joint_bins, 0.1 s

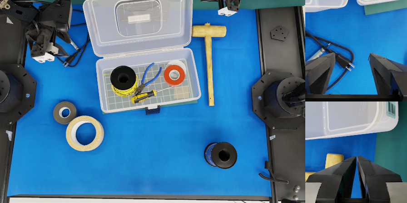R joints -52 -5 22 27 51 -76, 273 -166 183, 9 52 -85, 97 14 19, 0. L joints 42 -26 47 -21 56 50, 119 240 144, -7 -38 -92, -100 0 8, 41. Camera -168 10 793, 20 -4 -98, 2 -100 5

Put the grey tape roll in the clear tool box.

128 128 128 128 128 128 0 115 124 133 135 127 117 172
